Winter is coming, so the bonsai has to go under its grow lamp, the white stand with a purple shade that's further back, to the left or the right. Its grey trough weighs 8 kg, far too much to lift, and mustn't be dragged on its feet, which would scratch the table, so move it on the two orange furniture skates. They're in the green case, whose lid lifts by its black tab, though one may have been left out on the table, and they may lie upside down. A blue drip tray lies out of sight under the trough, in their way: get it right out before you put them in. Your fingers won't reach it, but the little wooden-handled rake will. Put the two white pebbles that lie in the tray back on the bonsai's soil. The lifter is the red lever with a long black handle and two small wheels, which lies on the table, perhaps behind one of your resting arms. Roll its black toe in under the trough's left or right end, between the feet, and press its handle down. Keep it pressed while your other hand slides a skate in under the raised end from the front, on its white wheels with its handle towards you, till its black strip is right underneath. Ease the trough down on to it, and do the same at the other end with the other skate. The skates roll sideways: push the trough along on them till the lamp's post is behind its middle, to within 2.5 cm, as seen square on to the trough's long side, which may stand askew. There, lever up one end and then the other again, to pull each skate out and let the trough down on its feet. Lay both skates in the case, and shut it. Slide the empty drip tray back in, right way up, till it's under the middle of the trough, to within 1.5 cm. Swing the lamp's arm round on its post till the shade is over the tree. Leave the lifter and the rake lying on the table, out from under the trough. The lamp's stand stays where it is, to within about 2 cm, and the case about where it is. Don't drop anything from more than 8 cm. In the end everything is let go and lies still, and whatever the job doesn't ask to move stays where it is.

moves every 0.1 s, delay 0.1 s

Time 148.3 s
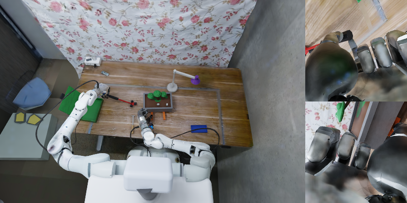C563 R489829396540563567577517439073e572781307 L407813426496600500500500600016e372743305

R537502504
R537501503
R538501503
R538501503
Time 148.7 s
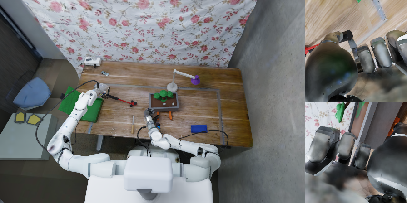C563 R501829396540563567577517439073e582778304 L407813426496600500500500600016e372743305

R537501503
R535501502
R524501502
R521501501
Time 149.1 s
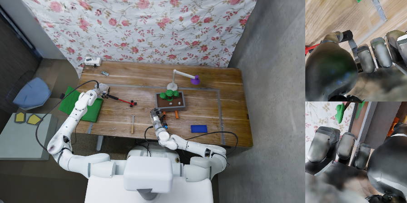C563 R512829397540562567577517438073e591774301 L407813426496600500500500600016e372743305

R518501501
R517501500
R513501501
R513501501
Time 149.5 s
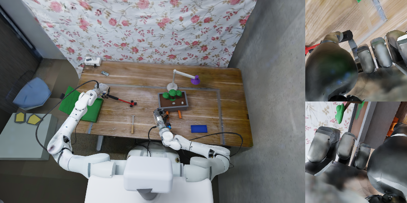C563 R519829396540562567577517438073e595771299 L407813426496600500500500600016e372743305

R513501501
R513501501
R510502501
R509502501
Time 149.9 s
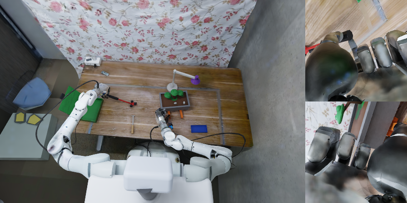C563 R522829396540562567577517438073e598770298 L407813426496600500500500600016e372743305

R510501501
R512501501
R513501501
R509502501
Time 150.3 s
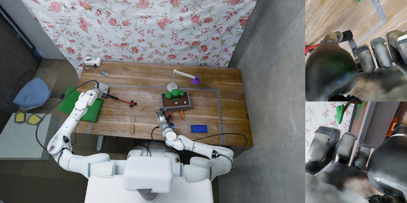C563 R524829396540562567577517438073e599769297 L407813426496600500500500600016e372743305

R506502501
R503501500
R503501500
R503501500
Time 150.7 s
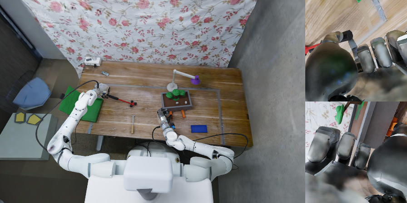C563 R525829396541562567577517438073e599768297 L407813426496600500500500600016e372744305

R503501500
R503501500
R503501500
R502501500
R502501500
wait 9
R490497495 L515501499
R480493490 L530501498500499500490
R479493490 L529501497
R480493490497494501489 L531502496499500499490
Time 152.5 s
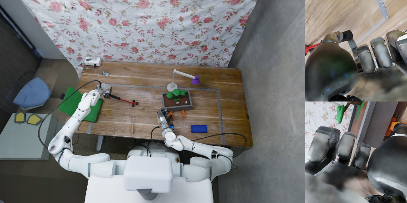C563 R524828395544562565575515436073e599769297 L413813426496600500499500600016e373745306

R486493490493490500489 L532502497499498500490
R489490494495490500500 L533502497
R493490499495490499492 L535501498500500499490
R494494498493488499492 L535499499500498500490
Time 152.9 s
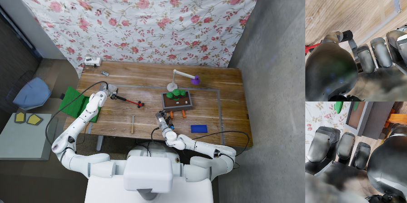C563 R521829391538568563581508442062e602765298 L424814424496600499497501600016e375749307

R495492501495490499500 L534499498
R497492502495490499492 L537500497500500499490
R497495500493488499492 L535499499e516518510
R499494502495490499500 L534499498500500499490
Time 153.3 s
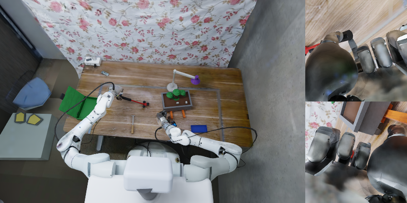C563 R522830389531574559589500454049e607757300 L435814423495600499494501600016e379754310

R500494502495489499493 L535500498500499498490
R501497498492486499492 L534501497
R508496499491485499491 L536500497500500499490
R511495501491485499495 L531499498500499499490
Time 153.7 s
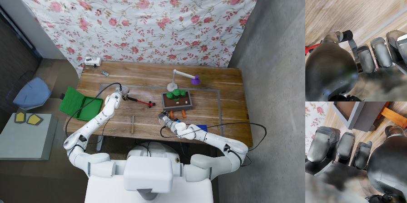C563 R524831387523581554595493469037e611749300 L447814421496600498492501600016e385759314

R515496500491485499500 L517498500
R516496498491485500500 L509498500
R518496497492486502500 L502498501
R517496497494488502500
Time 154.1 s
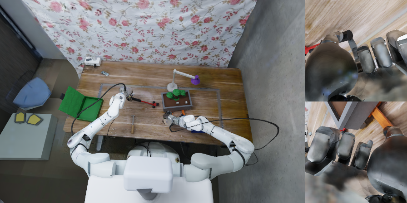C563 R531832385513589544599490491033e614740301 L453814421497600498491501600016e388762316

R515497497496490502500
R505497498498494502500
R502501500499496502500
R499504499498495502500
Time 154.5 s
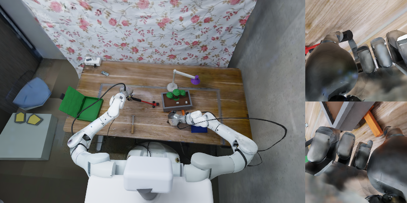C563 R538832384507591541600492502033e616737300 L453814421497600498491501600016e389762316

R500505500498495502500
R498504500499495502500
R498503500499496502500e498507500
R497503499499496502500e497508500
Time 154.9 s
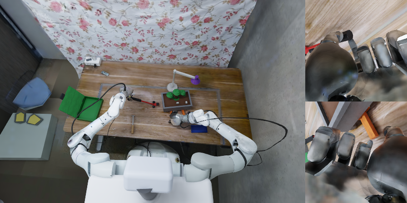C563 R541834385504592539600493506033e616737300 L453814421497600498491501600016e389762316

R497504499499495502500
R495503497499496502500
R493499498
R491498497
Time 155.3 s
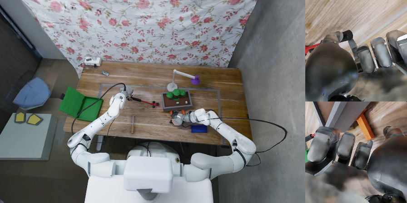C563 R542836385502592538599494509033e615739300 L453814421497600498491501600016e389762316

R491498497
R491498497
R494498498
R497499499
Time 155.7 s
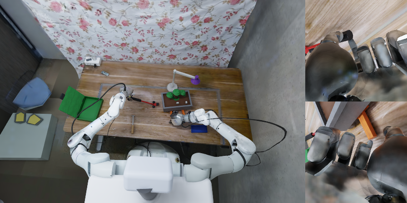C563 R541836385500593538599495510033e615739301 L453814421497600498491501600016e389762316

hold
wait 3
R492506508500504500500 L507501500500500502490
R484512516500508500500 L515502501499500503490
R485515512499506500500 L524503500499501502490
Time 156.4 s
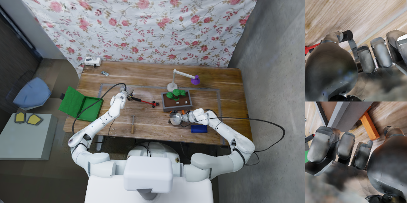C563 R538836386500593538600497507033e614741302 L455814421495600499491501600016e390762317

R497519512501505498500 L525503500499501502490
R511518510501504496468 L524504499
R518517508501504495468 L524504499500500499490
R522511510501504495500 L511514499500500492490
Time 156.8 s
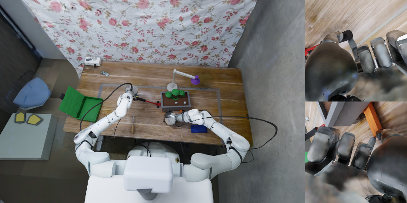C563 R529838387497593537600501506003e611745305 L464814421493600499491501600016e395764321

R521507509501504495500 L497524499499500485490
R519506508501504496500 L483533498499499483490
R519506509501504496500 L481533498499498485490
R519506508501504496500 L486524497498498491490
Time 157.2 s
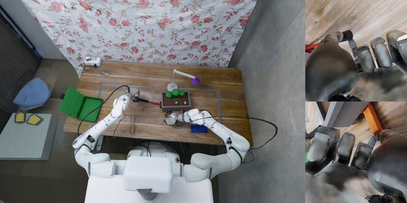C563 R530839387498593537600500506000e611745305 L466821421514599499494502600016e393767315

R517506508501503496500 L488524496498498493490
R516505508502503496500 L490523497499499492490
R515505508502503496500 L491524496498499492490
R513504507501502497500 L492521496498499494490
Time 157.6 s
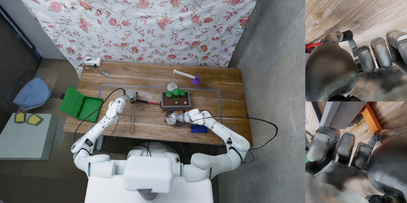C563 R532839387499593537600499505000e611745305 L464827422527596498494503600016e392770309

R513504507501502497500 L493517497498499496490
R512503507501502497500 L494516497498499497490
R511503507501502498500 L495515496498499497490
R510503507501502498500 L495516496498499497490
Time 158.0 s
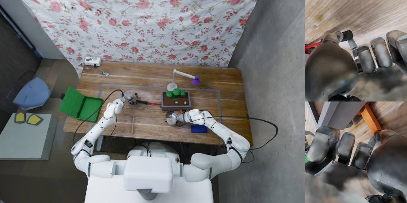C563 R532840388500593536600498504000e611744305 L463831422533594498494504600016e392771308

R510503506502502498500 L495516496498499497490
R509503506502502498500 L495516496498499497490
R508503504 L495513496
R507502504 L496510496
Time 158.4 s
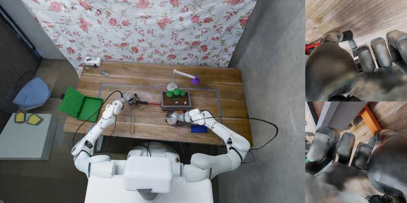C563 R533840389501593538600498504000e611744305 L463833422537593497494505600016e392771307

R507502504 L496508497
R507502503 L496508497
R507502503 L496508496
R507502503 L496508496
R507502503 L496507497
R506502503 L497505498
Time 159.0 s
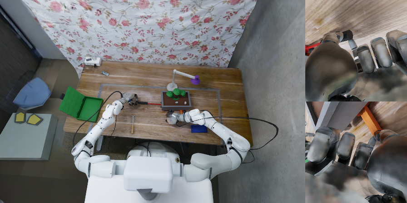C563 R534840389501593538600497503000e611744305 L463834421538592497494506600016e392772306

R505502503 L498503498
R505502503 L498502499
R505501503 L499502499
R505501503
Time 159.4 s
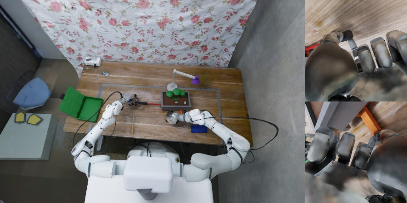C563 R534840389502593538600497503000e611744304 L463835421538593496493507600016e392772306

R505501503
R505501502
R505502502
R504501503
R504501503
R504501502
R504501502
R504495502500501499514
R504489501500501499509
R503490504500500499521
R500494507500500499518
R498497508500500499509
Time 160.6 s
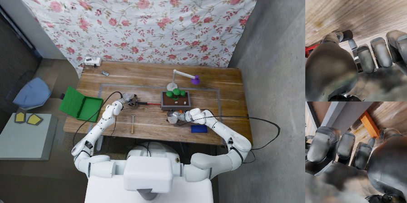C563 R536838390504593538600495502019e612743305 L462835421538593496493507600016e392772306

R498497506
R499498505500500500512
R499498506500500500512
R499498504500500500506
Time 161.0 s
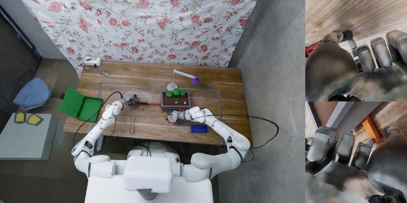C563 R535837392504593538600495502032e611743306 L462835421538593496493507600016e392772306

R500499503
hold
hold
hold
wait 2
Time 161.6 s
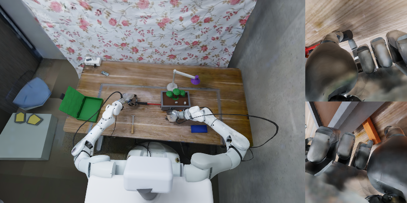C563 R535837393504593538600494502035e611743307 L462835421537593496493507600016e392772306

hold
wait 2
R500494499
R500487499
R496489501502502501500
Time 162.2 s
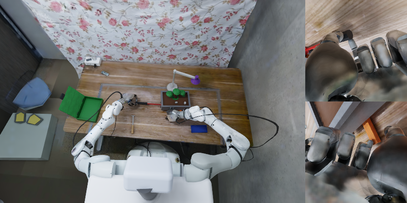C563 R535836392505593537600494502035e611743307 L462835421537593496493507600016e392772306

R494496503503505501500
R492501500502505501500
R492502499502505501500
R491501500502505502500
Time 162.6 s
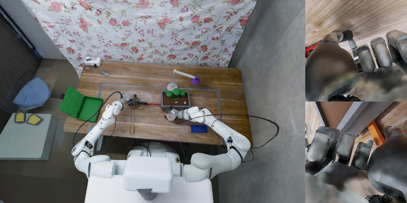C563 R534834394507591540600495495035e611743306 L462835421537593496493507600016e392772306

R490501499502505502500
R493502498
R495501497
R498500498
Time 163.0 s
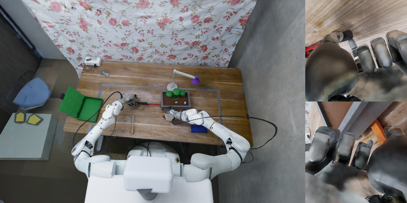C563 R531834395508590542599496489035e611745305 L462835421537593496493507600016e392772306

hold
hold
hold
hold
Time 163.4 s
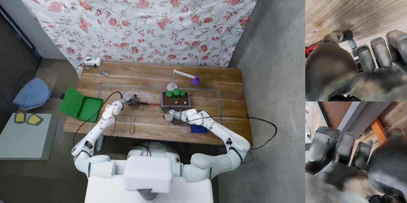C563 R531834394508590542599497489035e611745305 L462835421537593496493507600016e392772306

hold
R500506500
R500511501
R499514499
R498512498
R498510498
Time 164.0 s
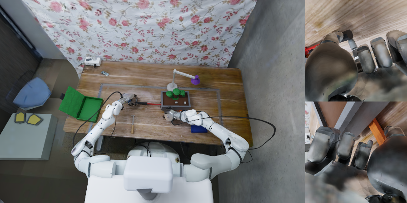C563 R531837395508590543599497489035e610746305 L462835421537593496493507600016e392772306

R499509499
R499510498
R499510498499500499500
R499507498
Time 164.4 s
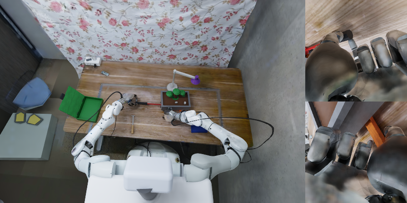C563 R531840395508590542599497489035e609748305 L462835421537593496493507600016e392772306

R499504498499500500483
R500503499499500500483
R500503499500500500476
R499502498500499500482
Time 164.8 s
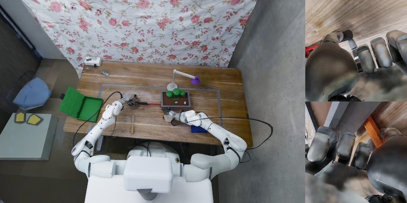C563 R530841395508590542599496489017e609748306 L462835421537593496493507600016e392772306

R500502498499499500489
R500501498499500500489
R501501499500500499489
hold
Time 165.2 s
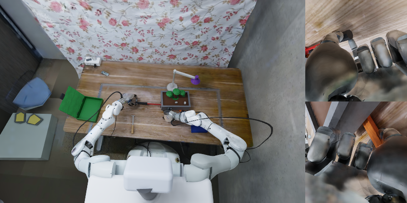C563 R530841395508591542599497489014e609748306 L462835421537593496493507600016e392772306

hold
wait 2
R500500490499500500490
R500500481497500500490
R499499471496500501490
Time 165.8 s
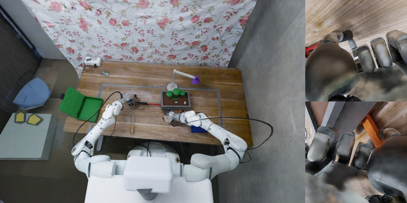C563 R530841393508591541599496489014e610748305 L462835421537593496493507600016e392772306

R500498466496500501490
R500499476
R498499477498501500490
R497498470498502500490
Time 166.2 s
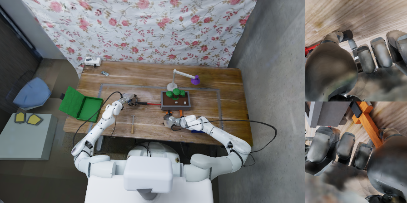C563 R530841381508593536599496489014e613746300 L462835421537593496493507600016e392772306

R497498476
R492499476500504501490
R487499473500509501490
R487500475499506501490
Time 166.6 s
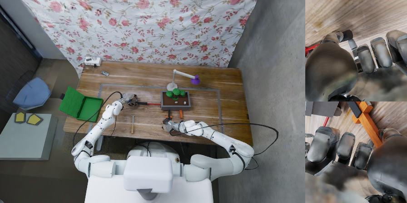C563 R528841372510593535599496484014e615745296 L462835421537593496493507600016e392772306

R483500478500509501490
R479498481501515500490
R478499475499510502490
R483499476499504502490e498513488
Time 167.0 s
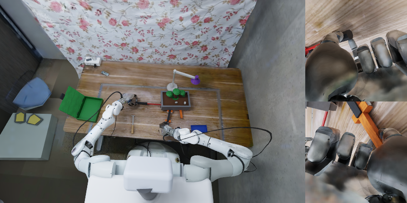C563 R523841365516593533595495470014e614748293 L462836421537593496493507600016e392772306

R495499489e499508490 L500491500500500504490
R496498496 L500483500500500508490
R499498501500501501522 L502476502501501510490
R499498503501501501522 L504474502501501511490
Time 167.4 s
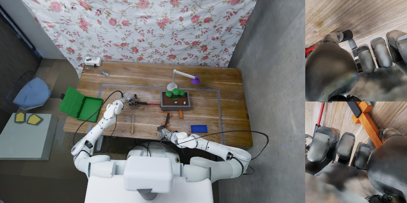C563 R518841358515594531594496467015e613751290 L462833420530595496492507599016e392771308

R500498503501500501514 L507472502501501512490
R500499502 L509472502501501512490
R500499502 L511472503501501511490
L513473503501501511490
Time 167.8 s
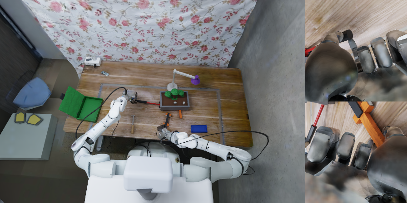C563 R518841359515594532594497466030e613751290 L462824420513599496491505599016e393768313

L515473502502501512490
L517473502502502514490
L518474502501502513490
L520474503501502511490
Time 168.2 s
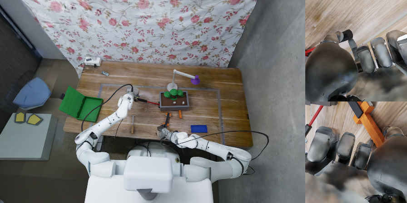C563 R518841359515594532594497466030e613751290 L465816420493600497490502599016e397765321

L502482503501502507490
L487488503501502503490
L479491504e483485498
L482490505e483486498
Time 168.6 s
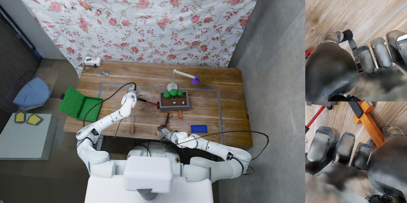C563 R518841359515594532594497466030e613751290 L463813420484599496491502600015e398761326

Re499504496 L485490504
Re499505496 L487490504
R500501498 L491491504
R500501498 L495493503
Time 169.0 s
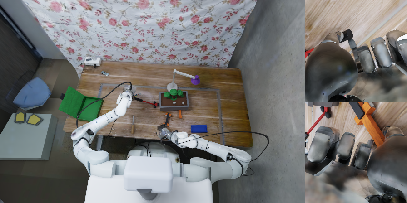C563 R518841360515593532594497466030e613752289 L456812420483599497491502600015e393758324

L496493502
L497493502
L497493503
L497493503e493491500
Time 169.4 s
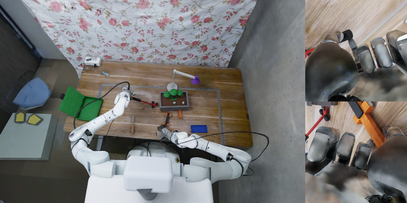C563 R518841359515594532594497466030e613752289 L453811421483599497490502600015e390757323

L500493503e495492501
L501492503
L504491504
L505492504
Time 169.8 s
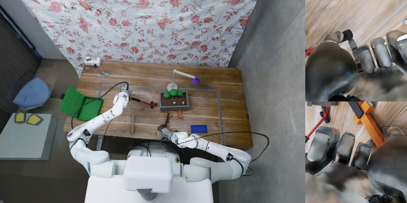C563 R518841359515594532594497466030e613752289 L451812420483599496491502600015e389755323

L505492503
L505492503
L504494503
L502496502
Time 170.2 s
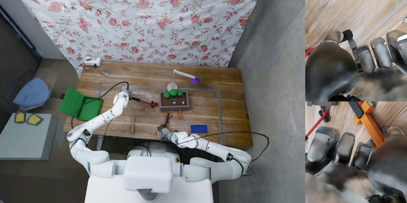C563 R518841359515594532594497466030e613752289 L452811421484599498491501600015e389755323

L501498501
hold
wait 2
L493512500499499493490
L485525500497498486490
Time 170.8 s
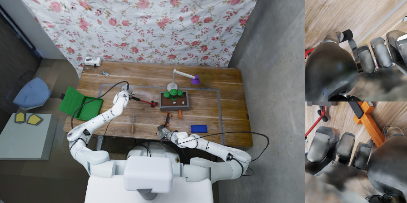C563 R518841359515594532594497466030e613752289 L453810421486599498492501600015e388755322

L478526498497497490490
L477529498498497490490
L483533498498499485490
L481527496497498491490
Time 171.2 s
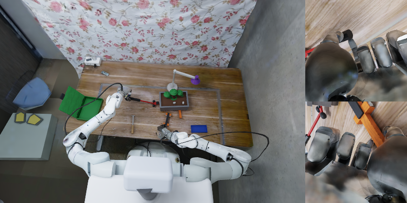C563 R518841359515594532594497466031e613752289 L450818422506600496492505600015e384756315

L479529497498498490490
L488530499500500485490
L483529496498498491490
L486527496498498493490
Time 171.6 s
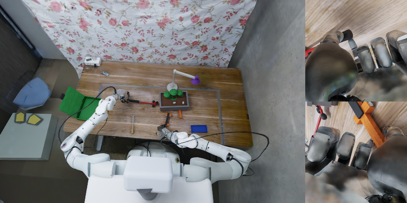C563 R518841359515594532594497466031e613752289 L445828422523597494493508599015e382758310

L495522499500499490490
L492524498499498491490
L494519496498499495490
L497514497499500496490
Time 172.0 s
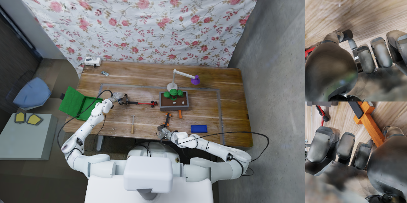C563 R518841359515594532594497466031e613752289 L443836422534594493493510599015e383761308

L498512499499500495490
L497513498499499496490
L497512498499499497490
L499509497
